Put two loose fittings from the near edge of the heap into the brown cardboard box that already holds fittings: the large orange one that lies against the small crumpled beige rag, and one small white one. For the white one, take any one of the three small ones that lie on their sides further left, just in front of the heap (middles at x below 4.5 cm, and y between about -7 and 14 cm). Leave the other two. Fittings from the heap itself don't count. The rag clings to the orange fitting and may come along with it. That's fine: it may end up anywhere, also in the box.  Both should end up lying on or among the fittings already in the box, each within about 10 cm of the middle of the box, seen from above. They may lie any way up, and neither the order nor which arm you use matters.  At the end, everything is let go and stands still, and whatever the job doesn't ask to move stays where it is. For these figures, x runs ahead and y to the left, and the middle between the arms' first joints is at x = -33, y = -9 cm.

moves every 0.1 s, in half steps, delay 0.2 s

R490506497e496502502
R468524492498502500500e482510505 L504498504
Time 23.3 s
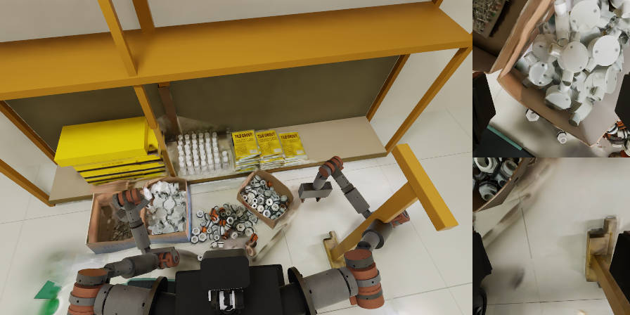C556 R595825399500600501600500507072e649775348 L375826386500597525571482568072e407806320

R437542484494504502500e463518514 L504498504
R405556477494502502500e445524519
R382562467494500500500e428524526
R362566454e414522529
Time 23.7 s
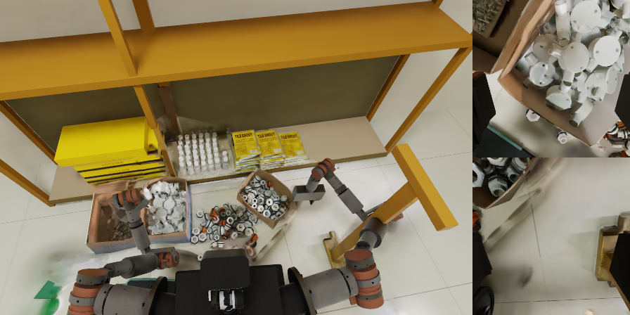C556 R585831396499600498600502506072e643778351 L374826386500597525571482568072e406806319

R357564448498496498500e406518531
R361560442500492494500e398510532
R369552443506492492500e396500530
R379546445511490491500e396494526
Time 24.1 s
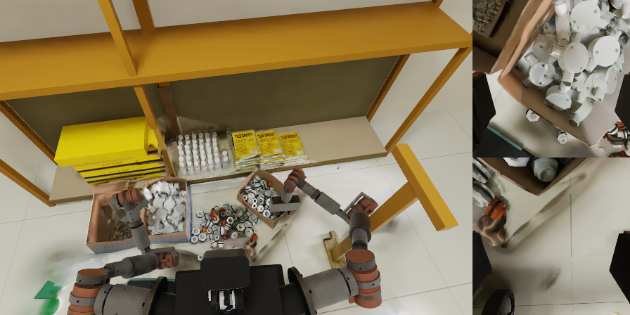C556 R556845387500600495600500508072e624781357 L374826386500597525571482568072e406806320

R397540450513490491500e403490523
R418532459516490493500e419484517
R434522470516490495500e431484512
R453516479512492497500e450488507
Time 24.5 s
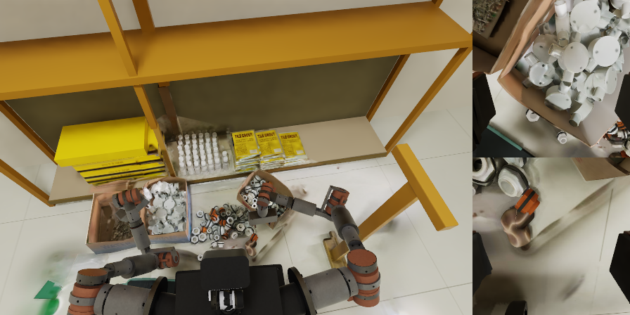C556 R532854376507600504599492514072e603780362 L374826386500597525571482568072e406806320

R473510488506496500500e472494502
R490506495e492500500
R498504498
R500504498
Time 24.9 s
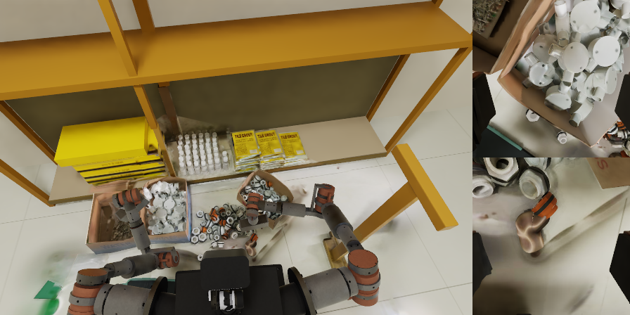C556 R523856372509599512598489519072e593777364 L374826386500597525571482568072e406806320

hold
hold
R500504498
R500504498
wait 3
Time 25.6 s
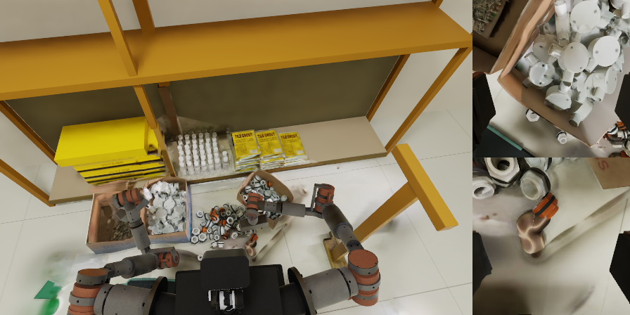C556 R522856373509599512598489518072e593777364 L374826386500597525571482568072e406806320

R498516502e494506496
R492558508e485522483
R489604509500498498500e472540468
R496634504500496496500e464550458
R506638496500494494500e465550454
R515618491500492494500e470542458
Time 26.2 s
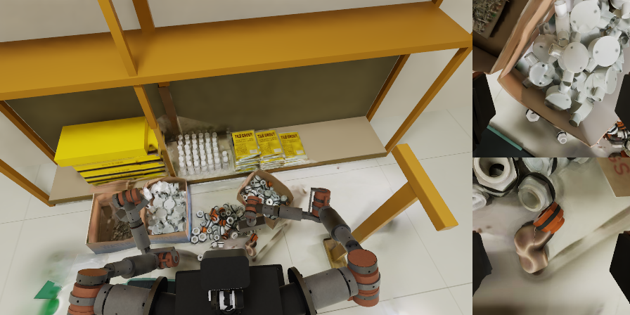C556 R521872376509599513598489518072e590782360 L374826386500597525571482568072e406806320

R515574489498494496500e481526473
R508530492e493510488
R500506498
hold
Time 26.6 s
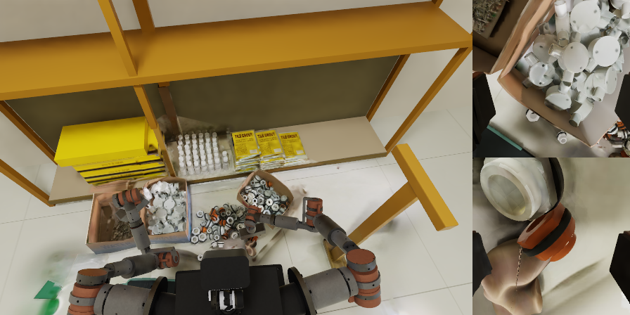C556 R524893375512598513596485522072e585790353 L374826386500597525571482568072e406806320

hold
hold
R500512498500502502500
R500524496
R500522494500504502500
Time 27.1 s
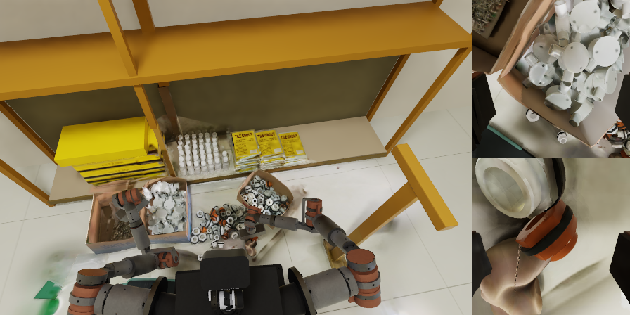C556 R523894375512598513596486522072e585790353 L374826386500597525571482568072e406806320

R502520496
R502522502
R502522502
R502520500
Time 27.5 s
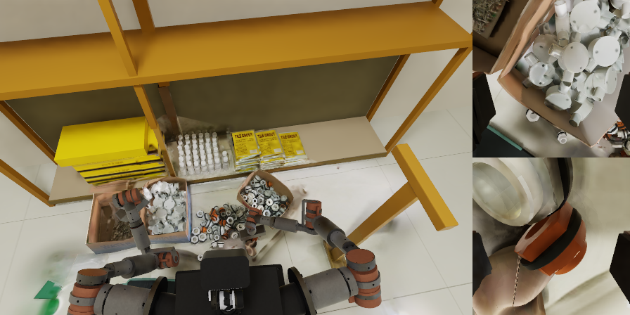C556 R524898375510599513597487520072e584792351 L374826386500597525571482568072e406806320

R502518500
R502516502
R502514500
R502512500
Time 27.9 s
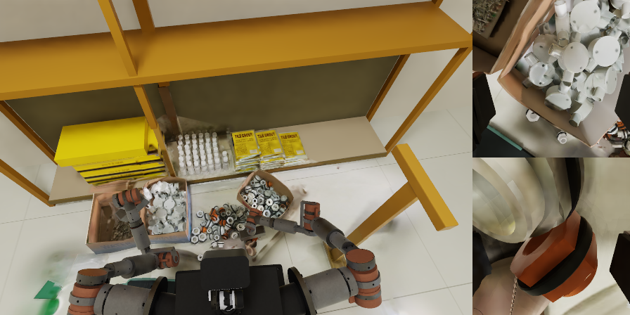C556 R523902375510599513597488520072e582793350 L374826386500597525571482568072e406806320

R500508500
hold
R502506496500500500493
R500500498500500500493
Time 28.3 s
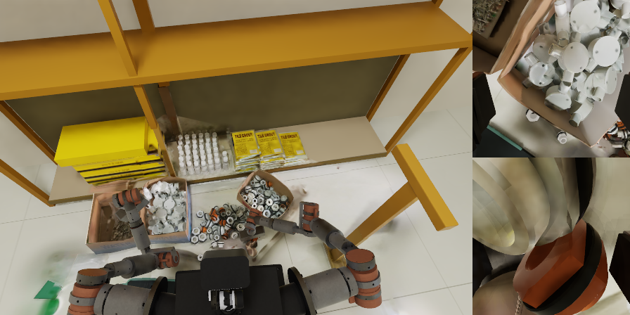C556 R523904376510599513597488521071e581793349 L374826386500597525571482568072e406806320

R502500500500500500486
R502500500500500500486
R504502498500500500486
R500500500500500500486
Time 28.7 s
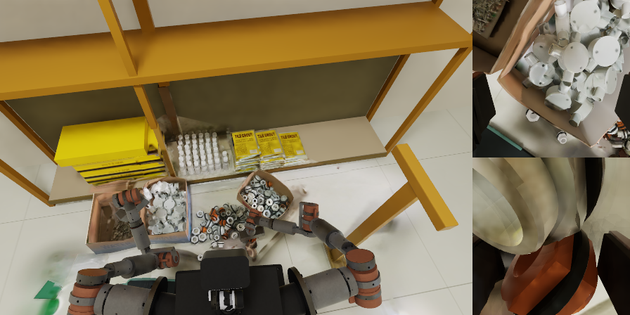C556 R523904375510599514597488521055e581794349 L374826386500597525571482568072e406806320

R500500500500500500486
R500500500500500500493
R500500500500500500493
R500492498500500500493
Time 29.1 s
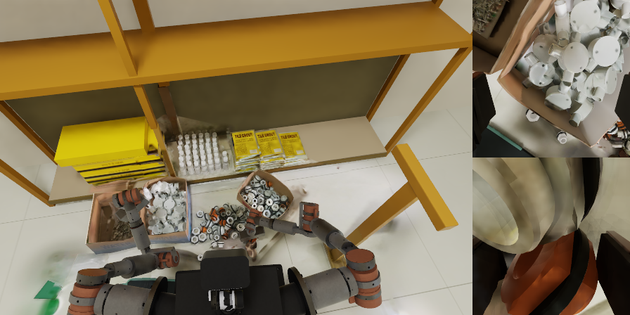C556 R523904375509599514597488521053e582794349 L374826386500597525571482568072e406806320

R500486498
R498480498
R498474498
R498472500
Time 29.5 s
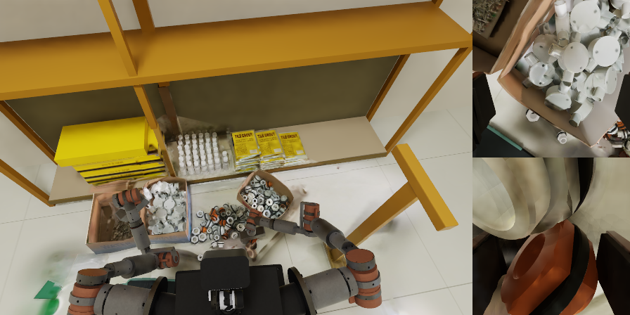C556 R523903374510599513597488521053e583793349 L374826386500597525571482568072e406806320

R500472500
R498472500
R498478500
R498478502
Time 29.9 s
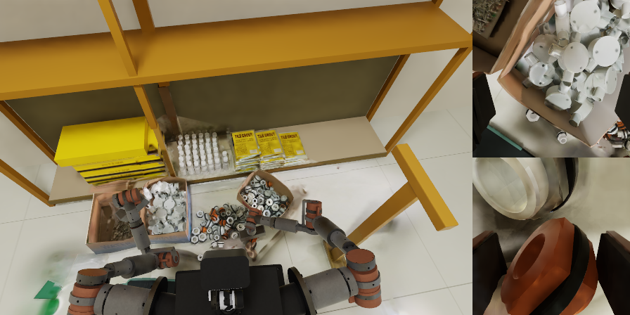C556 R523897374510599513597487521053e585792351 L374826386500597525571482568072e406806320

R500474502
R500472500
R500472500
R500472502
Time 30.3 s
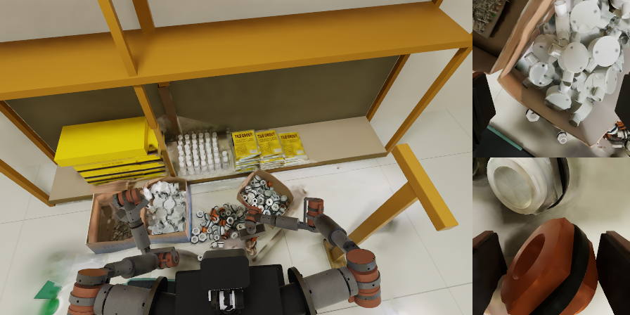C556 R523891373510599513597488521053e587790353 L374826386500597525571482568072e406806320

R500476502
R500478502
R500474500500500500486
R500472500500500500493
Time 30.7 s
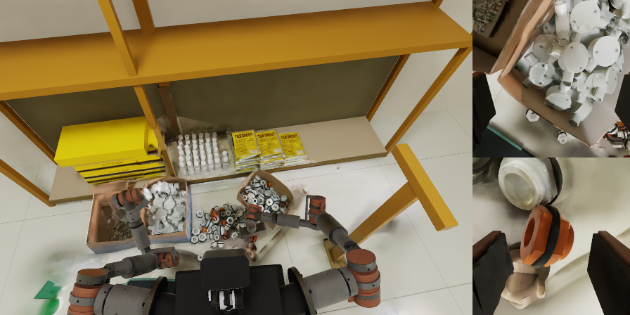C556 R523886373510599513597488521045e588788355 L374826386500597525571482568072e406806320

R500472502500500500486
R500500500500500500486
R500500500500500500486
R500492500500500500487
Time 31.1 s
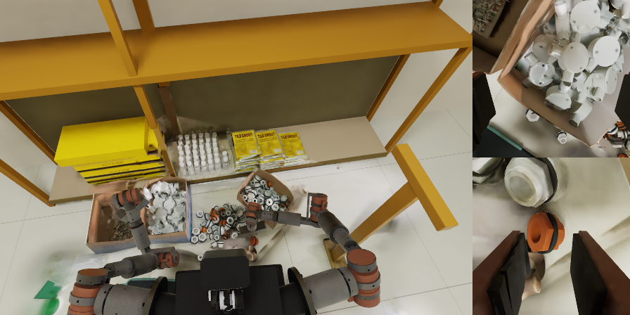C556 R523881374510599513597487521023e590786357 L374826386500597525571482568072e406806320

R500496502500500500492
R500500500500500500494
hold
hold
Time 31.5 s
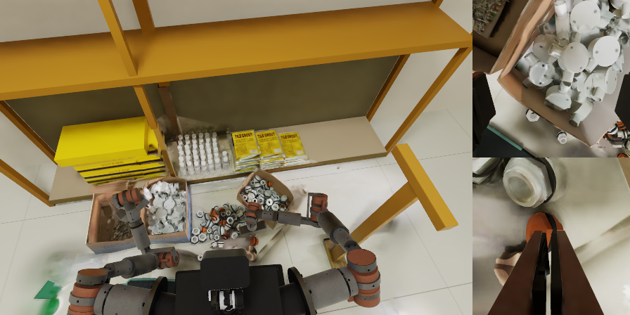C556 R523881373510599513597487521001e590786357 L374826386500597525571482568072e406806320

hold
R506510496497504514540
R512518495493508526540
R516514497493506516536
R514514497495506516514
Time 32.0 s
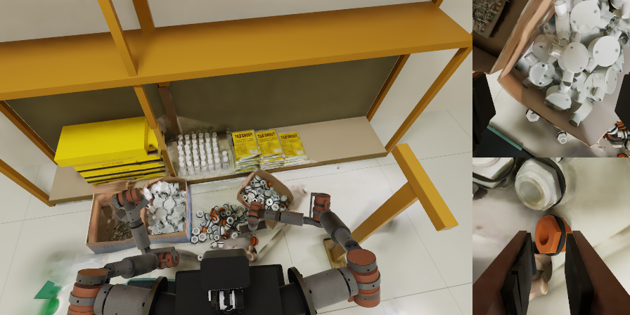C556 R523881374502599512598495520029e594787357 L374826386500597525571482568072e406806320

R508518496495508522500
R514518497495508518500
R516516497495506518500
R514514497495506518500
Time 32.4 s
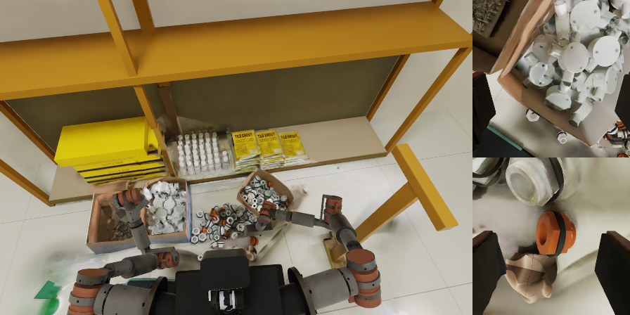C556 R525885373489599507598510514054e606789355 L374826386500597525571482568072e406806320

R514514497495506514500
R510512499495504512500
R508510498497504512500
R508510496497504512500
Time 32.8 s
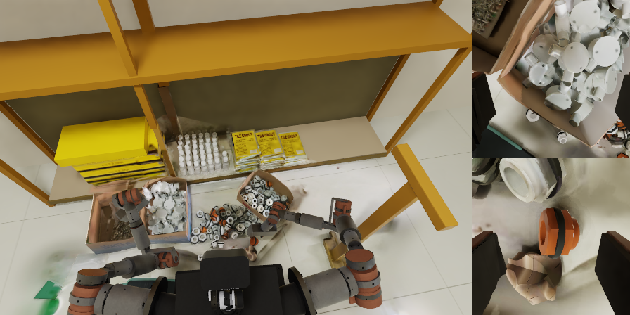C556 R527887372476597504597523510054e615790352 L374826386500597525571482568072e406806320

R508510496495504512500
R508508498497504510500
R508508498498504508500
R506508498498502508500
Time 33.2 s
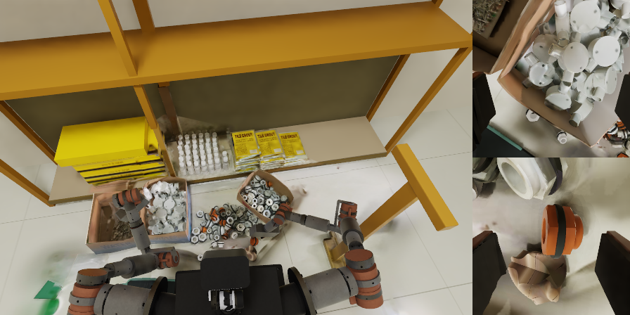C556 R528889372467594503594533507054e621792349 L374826386500597525571482568072e406806320

R504506498
R504504498498502504500
R504504500498504506500
R506506498498502506500
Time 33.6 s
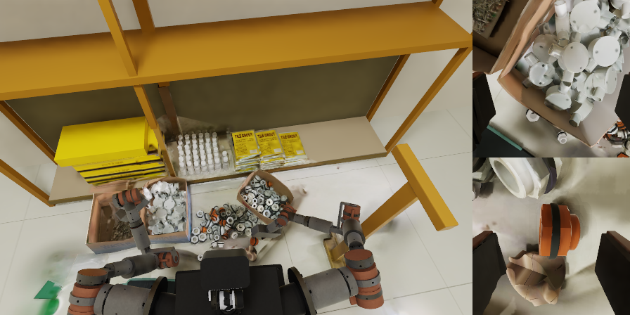C556 R528890371462593502593537505054e624792347 L374826386500597525571482568072e406806320

R504504498498502506500
R502504500
R502504498500502504500
R502504498500502506500
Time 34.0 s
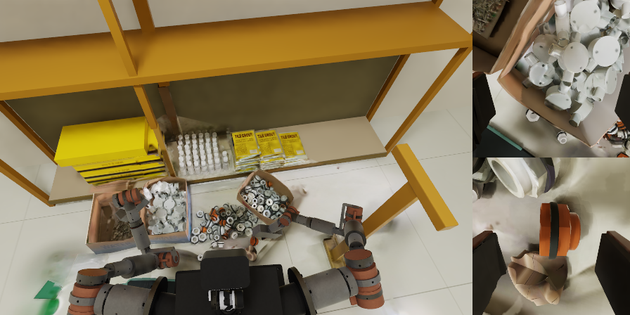C556 R529891371459591501591541502054e626793345 L374826386500597525571482568072e406806320

R506506498498500506500
R504504498
R502504498498502504500
R502504500498502506500
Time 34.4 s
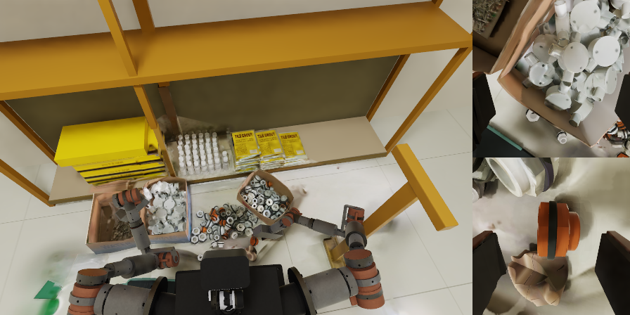C556 R530892371455589501589545502054e628794344 L374826386500597525571482568072e406806320

R504504498500502504500
R504504498500502504500
hold
hold
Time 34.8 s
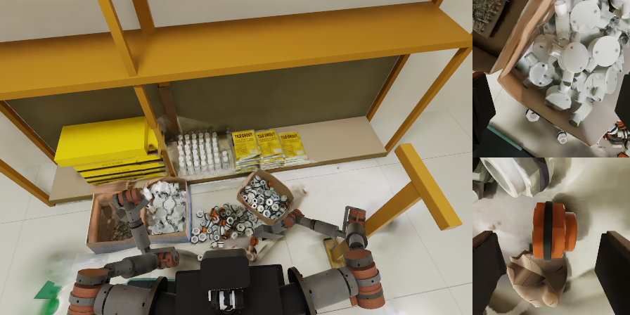C556 R530893371452588501588548500054e629794342 L374826386500597525571482568072e406806320

hold
hold
R494508496500504498494
R488518491500506498494
R500500500500500500500
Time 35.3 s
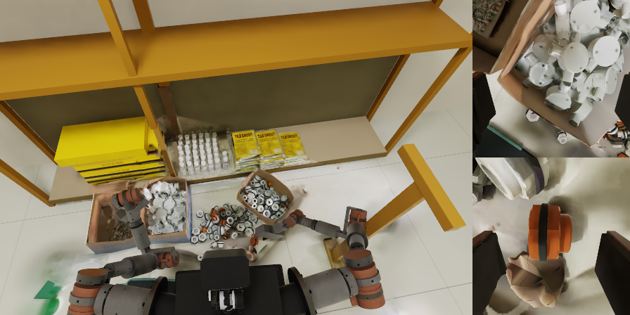C556 R531893371451587501587549500054e630794342 L374826386500597525571482568072e406806320

R500500500500500500500
R496498508
R498498502
hold
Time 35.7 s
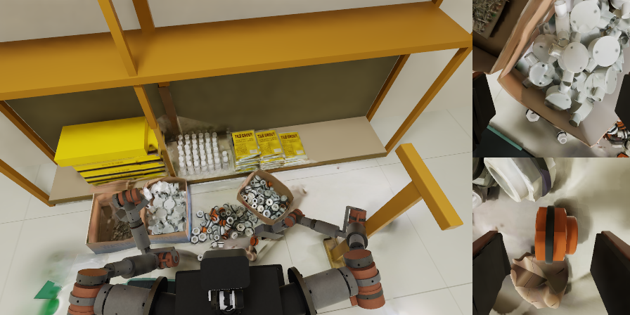C556 R530892372451587501587549500048e629794342 L374826386500597525571482568072e406806320

hold
R496500498e498498504
R488500491498500502500e493490514
R481502483e488480527
R481504479498500502500e484472537
